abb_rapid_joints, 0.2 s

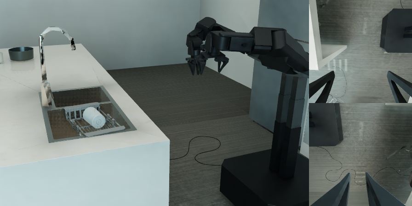R joints -118 43 119 -89 -101 50 74, 546 -217 138, 0 7 -100, 100 0 0, 29. L joints 118 -17 -124 44 134 -70 -89, 664 136 249, 1 -18 -98, -100 -1 -1, 99. Torso joints 164. Base. Camera 1566 1601 706, -36 -87 -34, -92 38 0
T_ROB_R: MoveAbsJ [-118.4,42.9,119.1,-88.6,-101.3,50.3,73.9], vmax, fine, tool0;
T_ROB_R: g_MoveTo 29.1;
T_ROB_L: MoveAbsJ [118.0,-17.5,-123.9,43.8,134.3,-69.9,-89.1], vmax, fine, tool0;
T_ROB_L: g_MoveTo 99.3;
Set_torso [163.6];
Set_base [0.0,0.0,0.0];

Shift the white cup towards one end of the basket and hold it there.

T_ROB_R: g_MoveTo 29.5;
Set_base [4.9,-0.5,0.0];
